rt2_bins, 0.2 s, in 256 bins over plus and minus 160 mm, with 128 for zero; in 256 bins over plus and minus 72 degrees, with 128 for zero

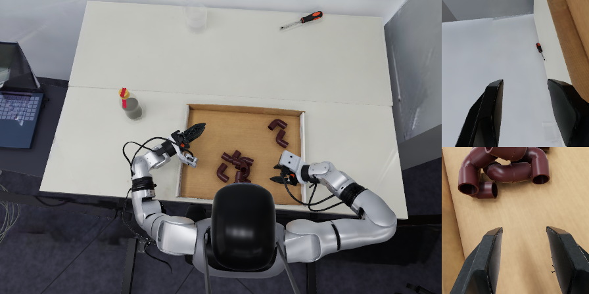R 215 -122 57, 12 70 -70, 93 -33 -17, 36. L 331 115 120, 61 -79 -1, 12 11 -99, 38. Camera -24 53 1003, 32 0 -95, 5 -100 2

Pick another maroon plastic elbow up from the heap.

0 108 141 132 136 129 133 142 128 128 128 128 128 128 135
